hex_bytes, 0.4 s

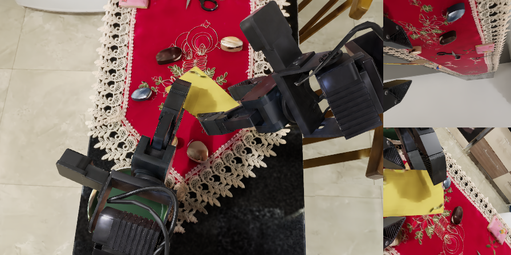R 17 621 254, -56 78 26, 67 26 70, 74. L -44 619 278, 29 22 93, 18 -97 17, 51. Camera 720, -4 94 33, 100 4 0

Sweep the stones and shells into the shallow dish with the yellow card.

8008008008008008006307F68048077FF7FF7FA84D
